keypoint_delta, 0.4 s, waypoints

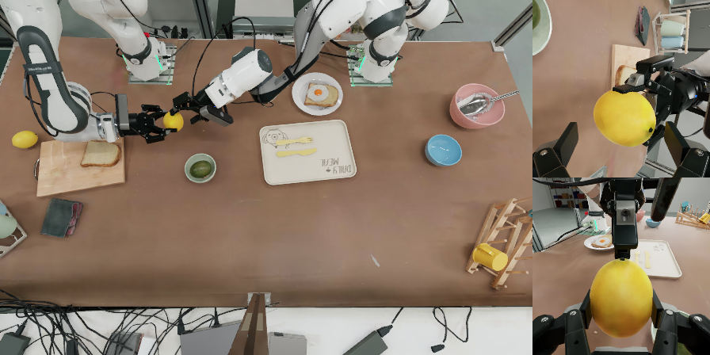R -313 822 487, 94 26 24, 24 1 -97, 62. L -283 803 492, -82 53 -21, -51 -85 -14, 88. Camera 1035, 1 95 33, 100 -1 0

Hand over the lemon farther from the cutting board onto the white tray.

R500499498509501462489501539 L502495500500501501500501500
